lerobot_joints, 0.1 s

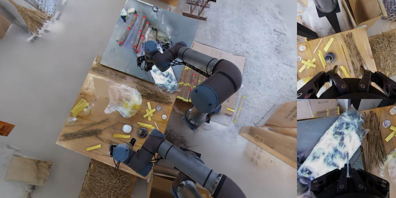R joints 57 -79 115 -126 -90 -21, 489 -364 515, 0 0 -100, 21 98 0, 8. L joints 76 -97 122 -115 -90 3, 423 235 582, 0 0 -100, 28 96 0, 78. Camera 330 110 1631, 8 -21 -98, -94 -33 0
{"right_j1.pos": 56.6, "right_j2.pos": -79.0, "right_j3.pos": 115.1, "right_j4.pos": -125.8, "right_j5.pos": -90.0, "right_j6.pos": -20.8, "right_grip.pos": 9, "left_j1.pos": 76.4, "left_j2.pos": -96.7, "left_j3.pos": 122.3, "left_j4.pos": -115.4, "left_j5.pos": -89.9, "left_j6.pos": 3.3, "left_grip.pos": 89}

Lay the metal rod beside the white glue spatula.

{"right_j1.pos": 69.7, "right_j2.pos": -76.8, "right_j3.pos": 112.5, "right_j4.pos": -125.3, "right_j5.pos": -89.6, "right_j6.pos": 2.7, "right_grip.pos": 0, "left_j1.pos": 82.4, "left_j2.pos": -102.5, "left_j3.pos": 124.0, "left_j4.pos": -111.1, "left_j5.pos": -89.8, "left_j6.pos": 9.3, "left_grip.pos": 89}
